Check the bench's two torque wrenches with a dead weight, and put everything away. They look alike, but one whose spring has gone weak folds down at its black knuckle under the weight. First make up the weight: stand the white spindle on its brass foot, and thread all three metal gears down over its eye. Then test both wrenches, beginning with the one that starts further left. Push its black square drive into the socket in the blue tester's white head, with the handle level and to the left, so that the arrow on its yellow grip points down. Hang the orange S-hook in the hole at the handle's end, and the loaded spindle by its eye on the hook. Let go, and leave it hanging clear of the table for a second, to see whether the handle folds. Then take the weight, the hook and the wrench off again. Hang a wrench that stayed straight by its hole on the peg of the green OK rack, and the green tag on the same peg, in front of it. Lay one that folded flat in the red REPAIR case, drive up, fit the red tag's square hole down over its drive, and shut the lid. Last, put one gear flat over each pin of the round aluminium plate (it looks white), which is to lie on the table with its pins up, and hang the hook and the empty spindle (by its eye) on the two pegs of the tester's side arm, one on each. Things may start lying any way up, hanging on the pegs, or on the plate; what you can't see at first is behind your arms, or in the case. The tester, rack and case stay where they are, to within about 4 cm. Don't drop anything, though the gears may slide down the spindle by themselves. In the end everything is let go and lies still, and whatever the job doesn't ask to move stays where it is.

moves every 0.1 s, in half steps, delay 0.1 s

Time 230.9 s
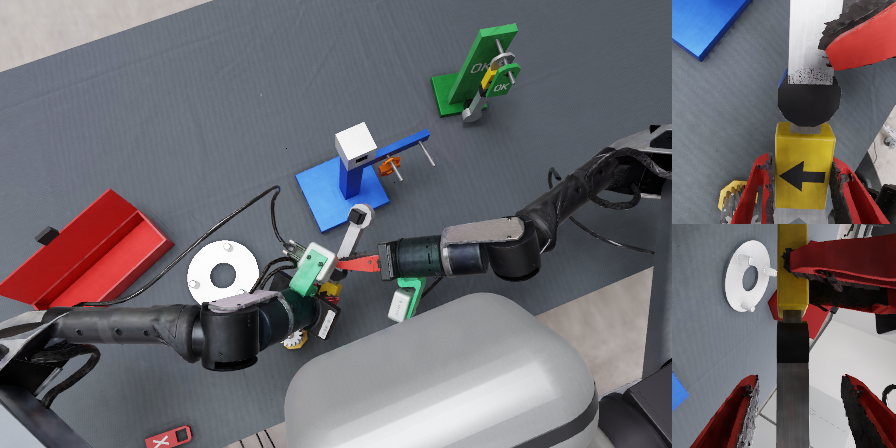C577 R503671272411545497457413474040 L493681262543586527582475449028

R566470514 L392524532499498523490
R564478513491512494500 L383528522495500522490
R564486513482518491500 L380530514492500520490
R568498513472528484500 L377530506490498520490
R574504515463536480500 L378530502491498518490
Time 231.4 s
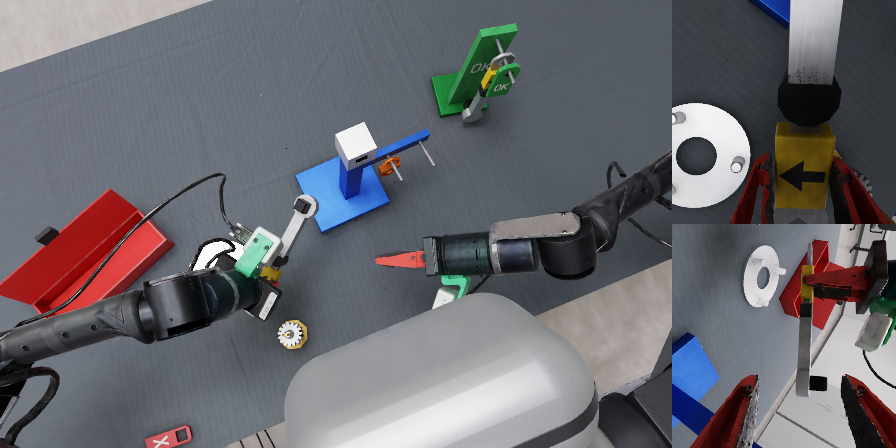C577 R518667273414550500450414491040 L466688267527594523584489446028

R576508514461540480500 L380530497491500518490
R578510516461544480500 L381530495491502518490
R576510514461546480500 L381530495490502515490
R573510512462546482500 L382528493488500514490
R571510512464546483500 L380528492488502514490
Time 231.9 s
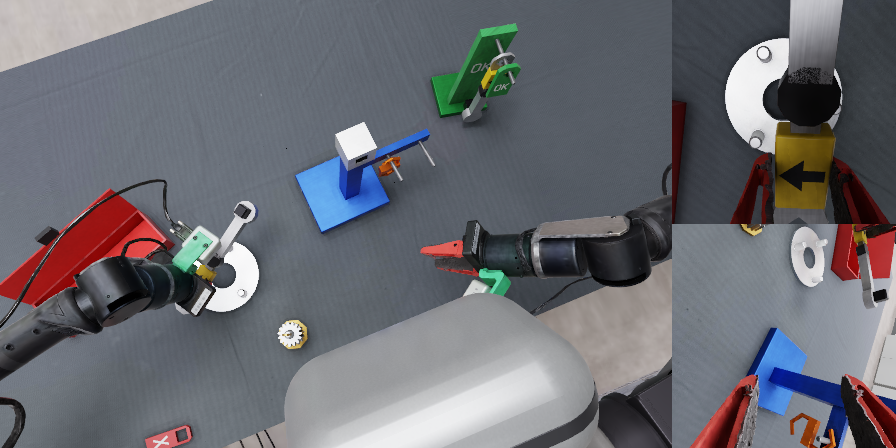C577 R536671274425566507442430542040 L437695267514598515582498443028

R573510512464548483500 L385528492490504513490
R571508512465550486500 L385528490491502511490
R571508512467552486500 L384526487489502511490
R570508509467554486500 L382526488490504513490
R570508509469554487500 L383526489490504513490
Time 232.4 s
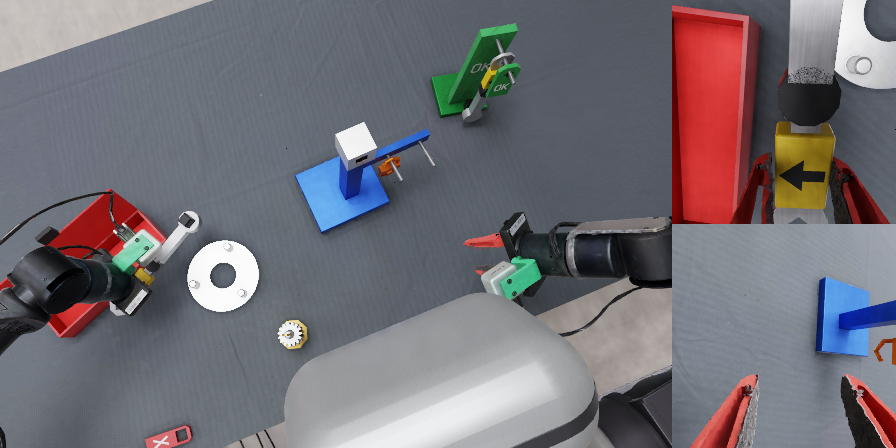C577 R553674275440579512462459583040 L408702266503600508577503437028

R570508509470554488500 L390524490491504511490
R571508512470558488500 L392522489491504511490
R569508511472558489500 L415518491494504509490
R568506508474558489500 L433516494495504507490
R569506506474558489500 L468508500
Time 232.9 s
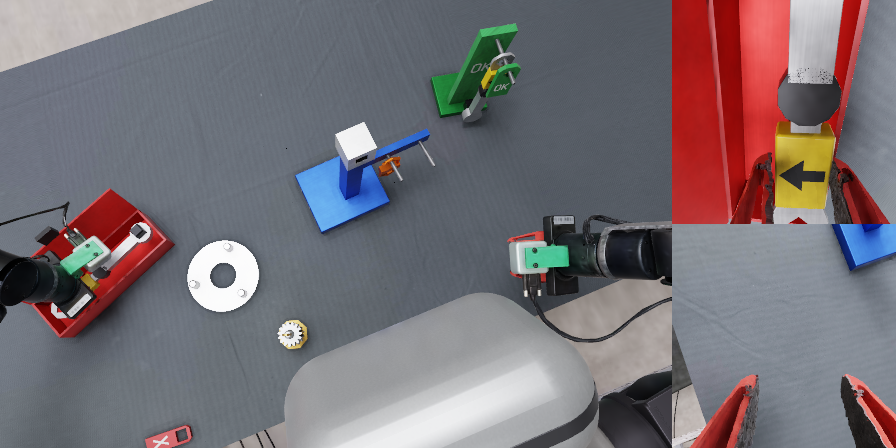C577 R569676276455588514504487599040 L384707264494600503573506432028

R567504506476556490500 L492504499
R555504507481548492500 L506500502
R546502508487538495500 L506500500
R526500504493522497500 L506500500
R512498503498510499500 L506500500
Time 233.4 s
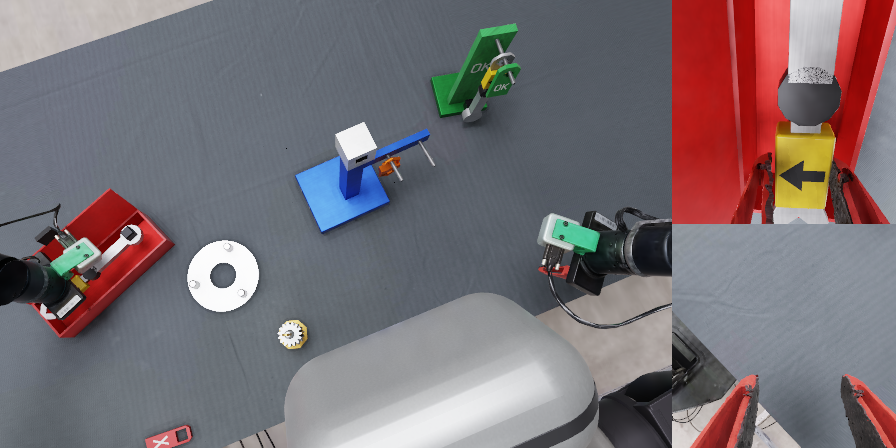C577 R580678276465593514538500592040 L382708264493600503573507432028

L506500502
L504498502
hold
hold
hold
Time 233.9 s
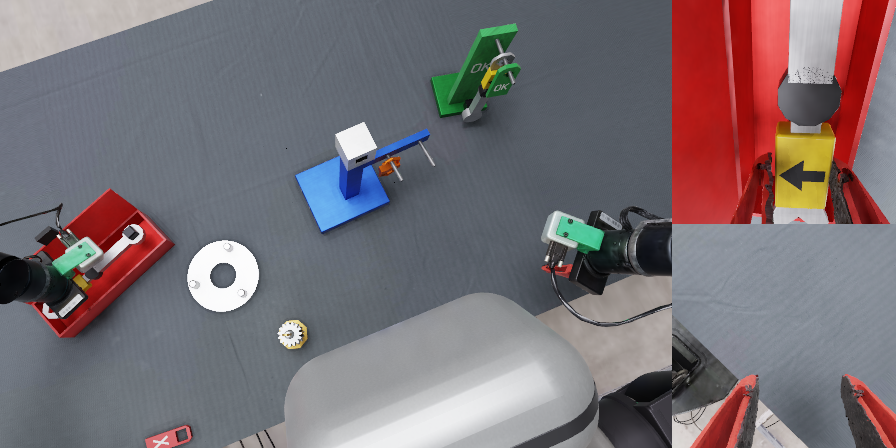C577 R581677277465593515539500592040 L383708264494600502573506432028

L496506498
L492514499499502502490
L494520500
L496522500
L499526502
L500532500
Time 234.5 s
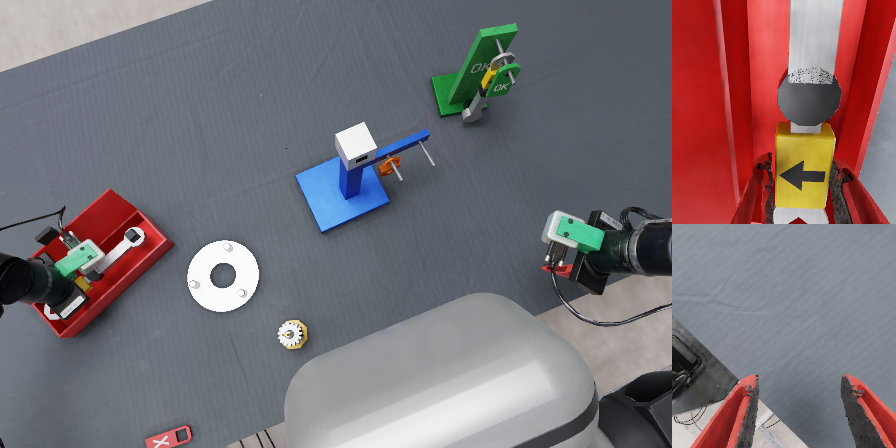C577 R581677277465593515539500592040 L382711264493600502572506431028

L500542500
L500548500
L502544501
L502540501
L501522503
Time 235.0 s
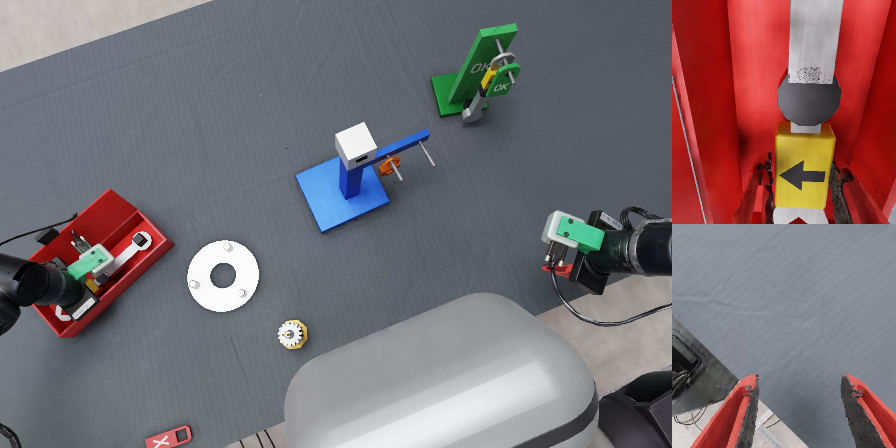C577 R581677277465593515539500592040 L382721264493600502572506431028

L500510500
L501506498
L501506498
L501506498
L500504500
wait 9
L501502498498502499514
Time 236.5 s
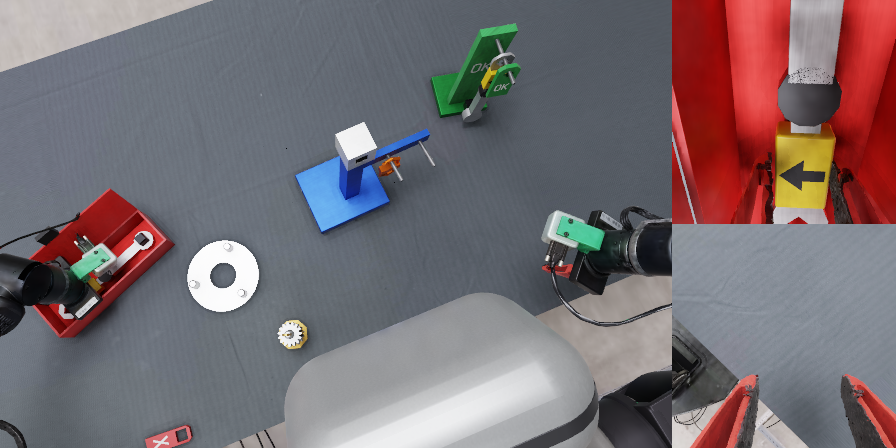C577 R581677277465593515539500592040 L382722265493600503572507431028

L501502498498502499509
L503500499500500500506
L503498497
hold
hold
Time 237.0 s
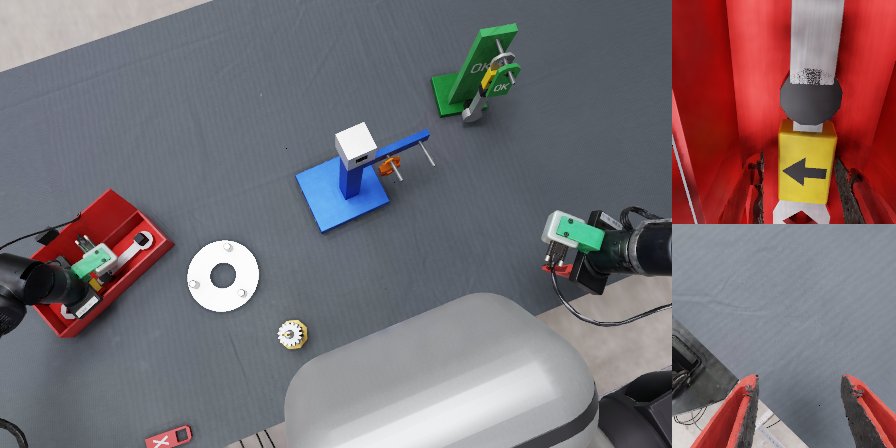C577 R581677277465593515539500592040 L382722265493600503572507431036

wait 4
L503472497
L504446495
L502434496
L496434498
L498448495502500501510
L500464489503504499510
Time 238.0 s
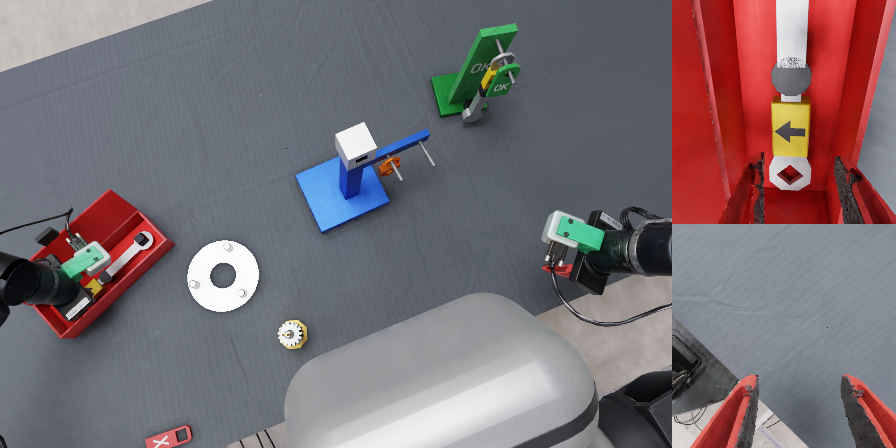C577 R581677277465593515539500592040 L384710263494600502571505430037

L514482460505510493505
L526492435504516491500
L531500409505518489500
L538506397507520488500
L540508391507520488500
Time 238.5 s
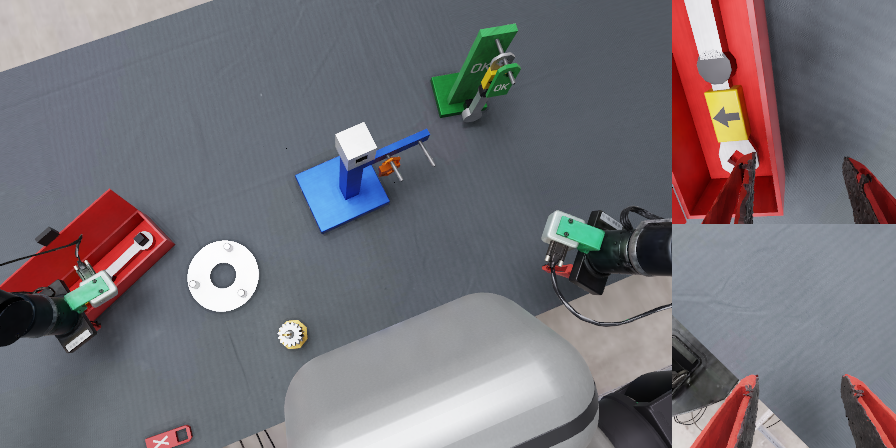C577 R581677277465593515539500592040 L394708247505600505560501420045

L538508390507518488500
L540508391506518490500
L541506389506516491500
L543506390507516492500
L542506392507516492500
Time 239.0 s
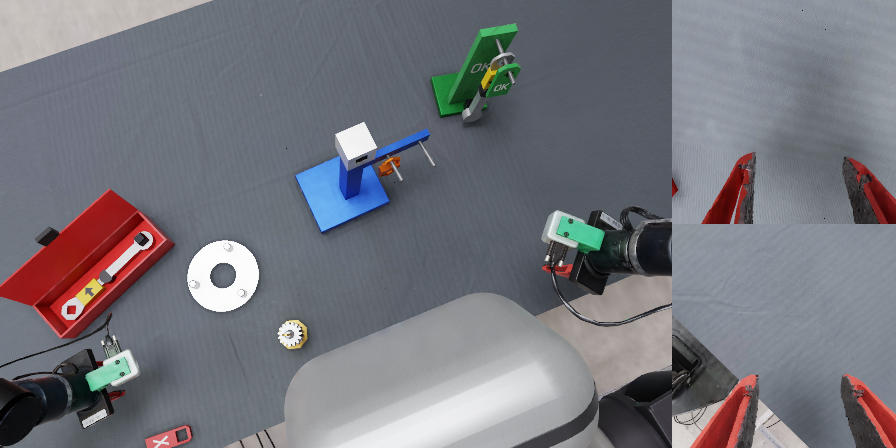C577 R581677277465593515539500592040 L406709223516598508545500411045

L539504393505514493500
L538504397502514494500
L531502413502512496500
L524502430501510498500
L510500465
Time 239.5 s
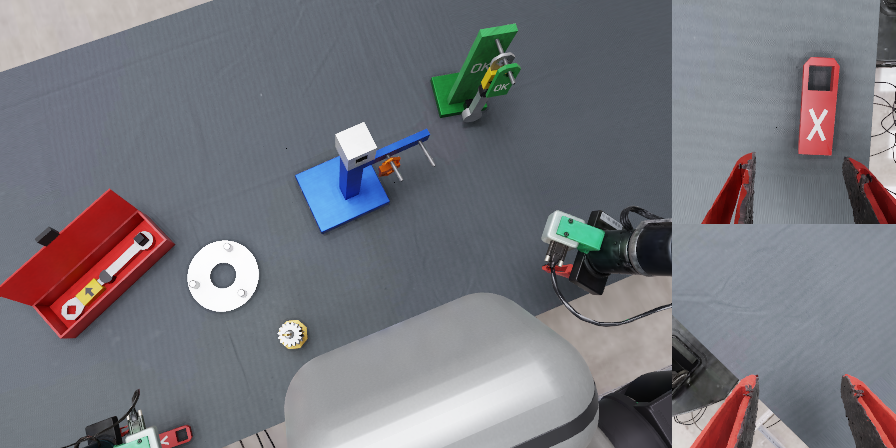C577 R581677277465593515539500592040 L418711200525597508533499406045

L498500488
L491500505
L493500506
L495500507
L495502507
L496502505
L497500503
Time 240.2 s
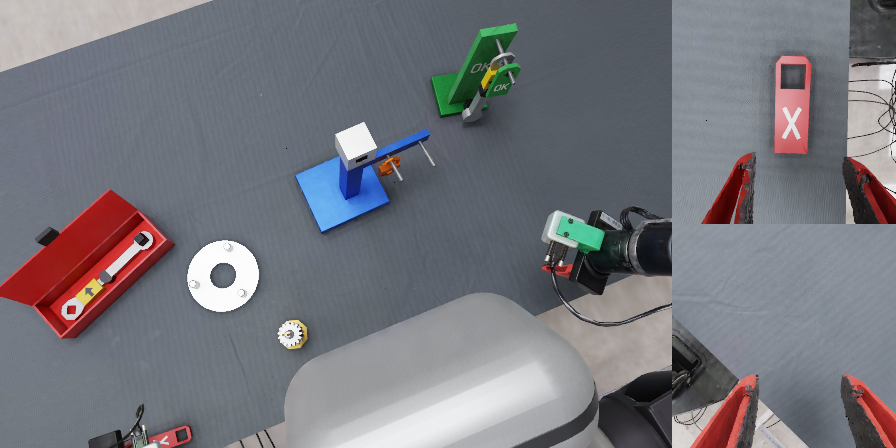C577 R581677277465593515539500592040 L419711196524597507531499405045

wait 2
L500514504
L503528508500498500500
L510542506
L514548508500500500500
L515548506
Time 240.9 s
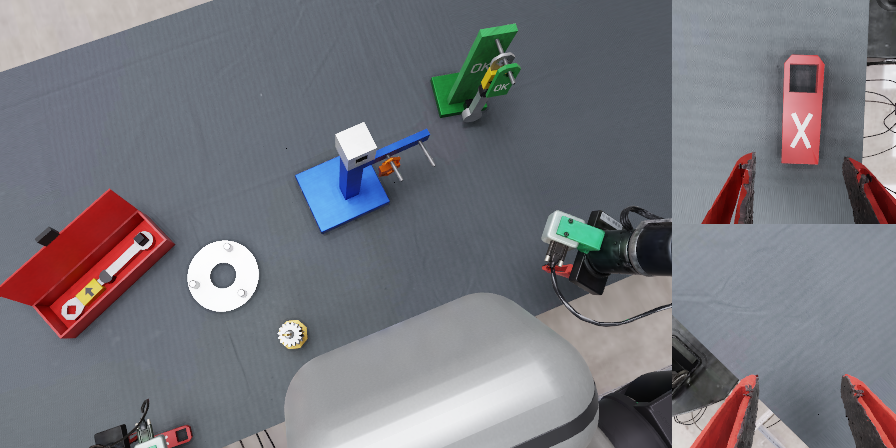C577 R581677277465593515539500592040 L419717198523597509532501405045

L516548504
L514542503
L513534501
L508520501500500500460
L503508499500498500460
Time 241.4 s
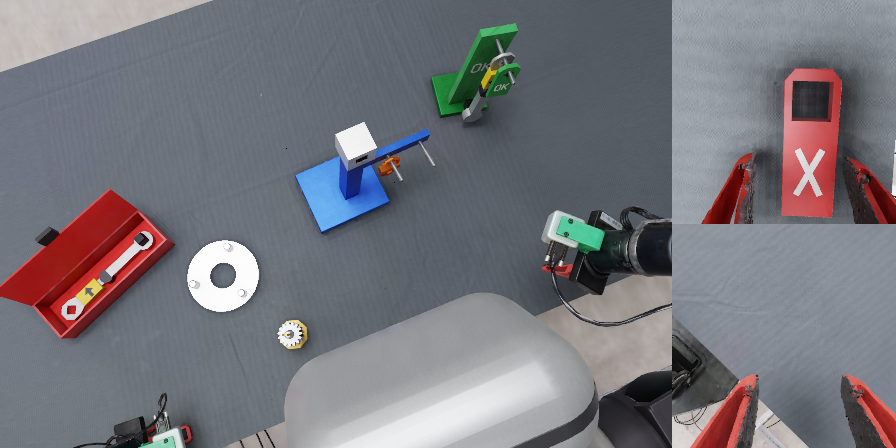C577 R581677277465593515539500592040 L422725199523597509532501405037

L502506501500500500470
L501504498500500500473
L503504499500500500473
L503504499500500500473
L503504499
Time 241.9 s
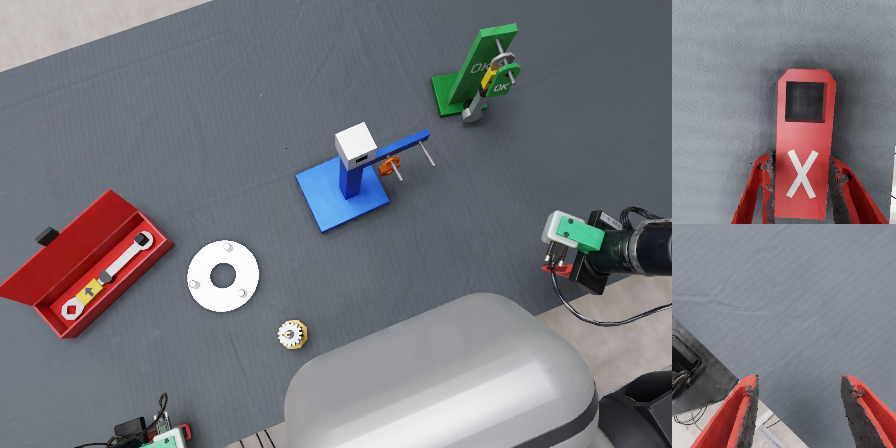C577 R581677277465593515539500592040 L422725199523597509532501405027

L501504498
L501504498
L503504499
L503504499
L501504498
L503504499
hold
L503476499
L503450499
L497446501
L492456503
L485468531500494500490
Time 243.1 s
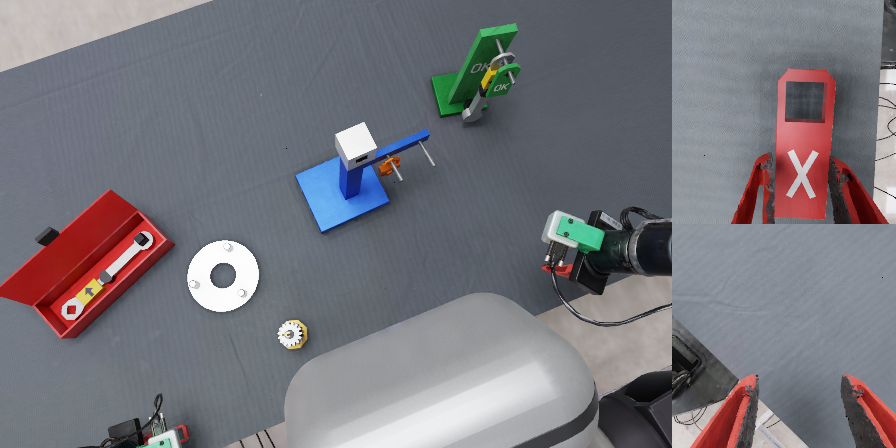C577 R581677277465593515539500592040 L422717200523597509532501405027

L480476554503490499490
L472484586506486500490
L468488604504484500490
L470488617504484500490
L468490621504484500490
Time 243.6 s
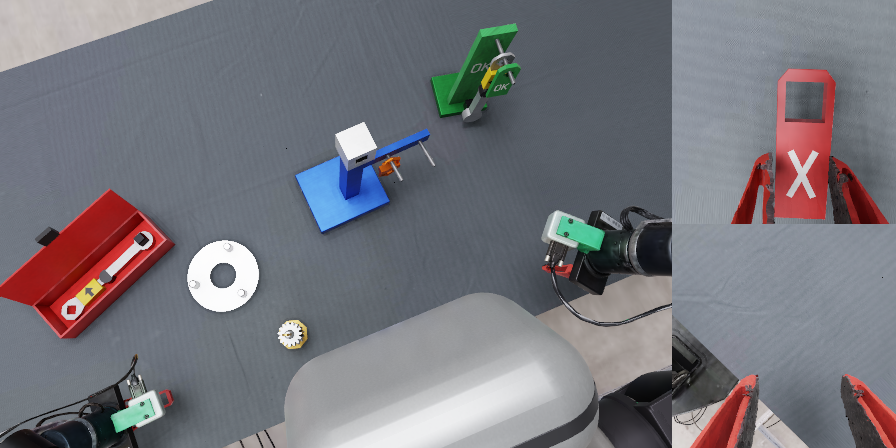C577 R581677277465593515539500592040 L415712220522596515544504410027

L471490620503484499490
L469490619501484498490
L471488620501484498490
L471488620500482500490
L472488621500482500490
